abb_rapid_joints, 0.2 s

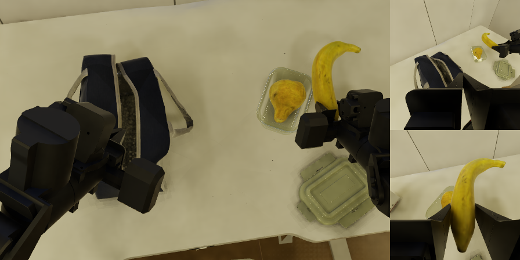R joints -4 88 39 19 -13 7, 424 -301 123, 86 17 -48, 7 -97 -22, 30. L joints -38 81 86 -43 -2 -1, 324 65 329, 65 -46 -60, -58 -81 0, 0. Camera 50 1 923, 41 -6 -91, -14 -99 0
T_ROB_R: MoveAbsJ [-4.4,87.9,39.4,18.9,-13.2,6.7], vmax, fine, tool0;
T_ROB_R: g_MoveTo 30.1;
T_ROB_L: MoveAbsJ [-37.6,80.6,86.4,-42.7,-1.9,-1.1], vmax, fine, tool0;
T_ROB_L: g_MoveTo 0.0;

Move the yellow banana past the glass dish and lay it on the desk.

T_ROB_R: MoveAbsJ [-13.4,92.5,42.8,19.4,-17.3,4.3], vmax, fine, tool0;
T_ROB_R: g_MoveTo 16.1;
